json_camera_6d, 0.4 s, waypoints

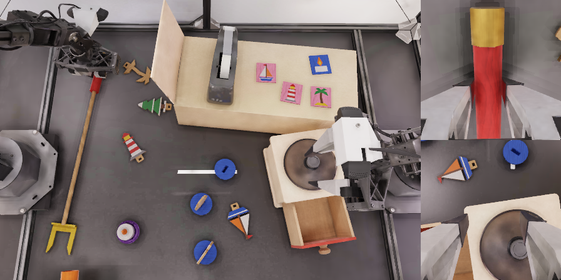R 188 48 557, -58 25 78, -1 -96 29, 44. L -300 -175 867, -1 23 97, 99 11 -1, 22. Camera 795, 1 -30 -95
{"right": {"position": [0.188, 0.048, 0.557], "rotation": [-0.818, -0.160, -0.553, -0.012, -0.956, 0.294], "gripper": 0.044}, "left": {"position": [-0.300, -0.175, 0.867], "rotation": [0.110, -0.966, 0.233, 0.994, 0.109, -0.014], "gripper": 0.022}}

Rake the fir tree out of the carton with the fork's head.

{"right": {"position": [0.189, 0.048, 0.556], "rotation": [-0.817, -0.160, -0.555, -0.012, -0.956, 0.294], "gripper": 0.044}, "left": {"position": [-0.300, -0.175, 0.867], "rotation": [0.105, -0.968, 0.229, 0.994, 0.105, -0.010], "gripper": 0.044}}
